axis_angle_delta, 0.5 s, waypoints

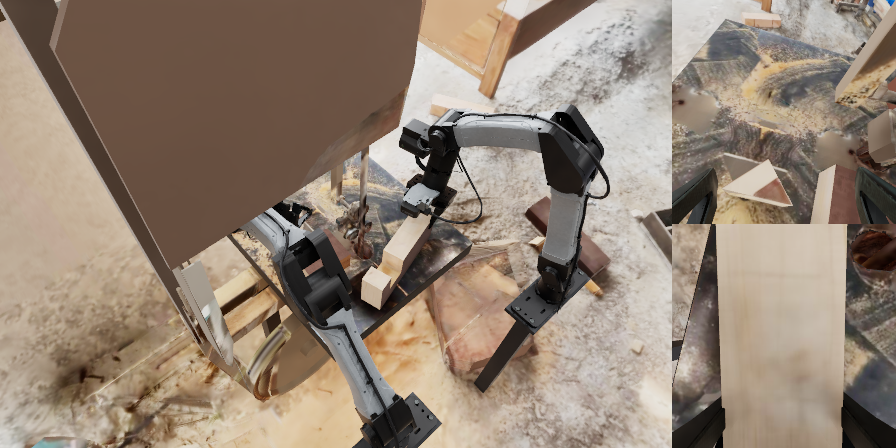R 302 -132 75, -12 35 -93, 96 29 -1, 50. L 493 95 123, 10 -83 -55, -95 -24 18, 83. Camera -105 465 1015, 45 -37 -81, -64 -77 0

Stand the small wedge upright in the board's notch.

right position: 0.0 0.0 0.0; gripper: 3.8
left position: 1.0 0.4 -1.3; rotation: 0.44 -0.54 -0.72 17.6; gripper: 8.4
